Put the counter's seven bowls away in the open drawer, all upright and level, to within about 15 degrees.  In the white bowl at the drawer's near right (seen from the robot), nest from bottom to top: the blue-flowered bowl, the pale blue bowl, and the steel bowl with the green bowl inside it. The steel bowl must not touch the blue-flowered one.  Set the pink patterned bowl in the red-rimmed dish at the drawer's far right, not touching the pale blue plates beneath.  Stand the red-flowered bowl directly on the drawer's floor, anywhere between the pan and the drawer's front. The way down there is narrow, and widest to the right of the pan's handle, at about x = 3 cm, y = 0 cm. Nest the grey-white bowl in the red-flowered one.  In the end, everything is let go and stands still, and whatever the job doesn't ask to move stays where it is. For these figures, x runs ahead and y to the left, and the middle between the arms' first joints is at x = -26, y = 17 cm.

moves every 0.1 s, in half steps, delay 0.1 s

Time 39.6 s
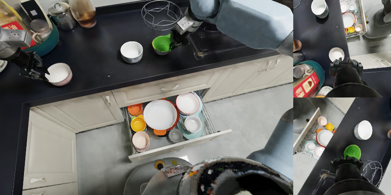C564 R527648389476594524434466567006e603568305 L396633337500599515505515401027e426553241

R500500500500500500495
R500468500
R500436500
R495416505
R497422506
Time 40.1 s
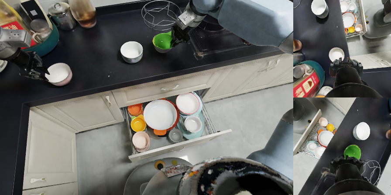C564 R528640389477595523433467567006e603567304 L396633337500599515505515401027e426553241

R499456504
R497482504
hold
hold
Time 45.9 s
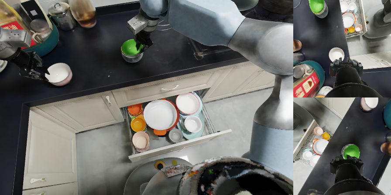C564 R489641380480596521433471568020e574567309 L396633337500599515505515401027e426553241

R510434487500500500520
R509444491500500500520
R507472497500500500514
R502488500
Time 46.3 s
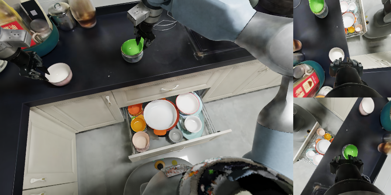C564 R491631377480596520432472568037e575564306 L396633337500599515505515401027e426553241

hold
hold
R497522506
R494544511
R496554512 L500530502
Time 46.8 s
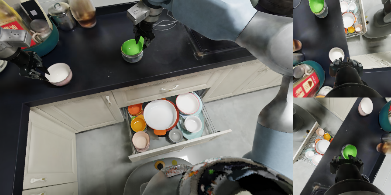C564 R490632378479596521432471568039e575564307 L396633337500599515505515401027e426553241

R497550510 L497560504e502504512
R495542509 L498570500e502506516
R495542507 L500560500
R493540507 L501550504
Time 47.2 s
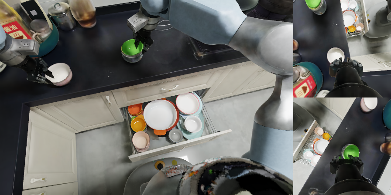C564 R489641380480596520432471568039e574567309 L396643339500599516505516401027e426554242

R493540507 L499550504
R495526503498500500461e500520514 L498530500498500500474
R500512500498500500461e504514511 L499512496498500500474
R500502500500500500472 L498500500500500500483
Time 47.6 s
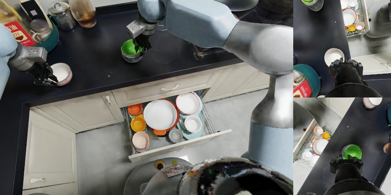C564 R488647381480596520432472568020e573570311 L396650339500599515504515401011e425556244

R501498504502500500489 L500500500
R499498504500500500489
R501496504500500502489
R499474504 L500478500
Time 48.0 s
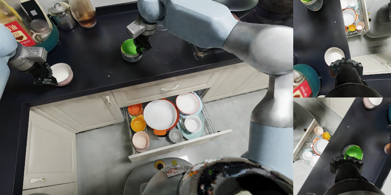C564 R488647381481596519432473568012e573570312 L396650339500599515504515401004e425555244

R499452504 L500456500
R497440506 L499444506
R495444505 L499446508
R495468503 L499468506
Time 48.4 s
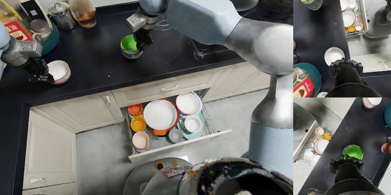C564 R488640381480596519432473568012e572569311 L396644339500599514505514401004e426555244

R495484505 L501484506
R497494504 L502494502
R498494502 L502496502
R498494502
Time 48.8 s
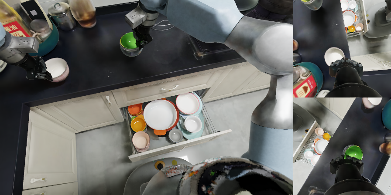C564 R488638381480596519432472568012e572568310 L396641339500599515505515401004e426554244

R498496502
R498496502
R498494502
R498494502
R498494502
R498494502
R498494502
R498496502
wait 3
R524498477 L533500507500504500497
R550498451500496500490 L567500512500508500497
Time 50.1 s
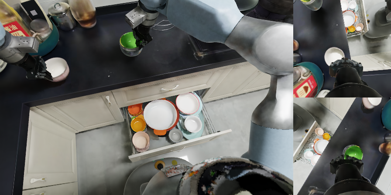C564 R488637380480596519432472568012e574567309 L396641340500599515504515401004e427554244

R581500421500494498490 L608502519498514500497
R594504403500492498490 L627506519498516500497
R601506392499490496490 L636506521498516500497
R601508392498490498490 L637506519498516500497
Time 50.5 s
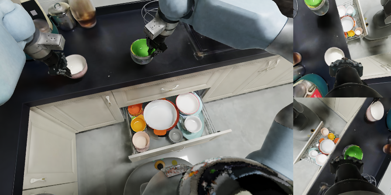C564 R504636365479596519430471565012e595562302 L418640344502599515495515401004e434550245

R599508392498490498490 L636506521498518500497
R601506392498492498490 L636506521498518502497e524500528
R603516396498490498490 L634506522498516502497e517508533
R604528401500490498490 L638508521496518497497
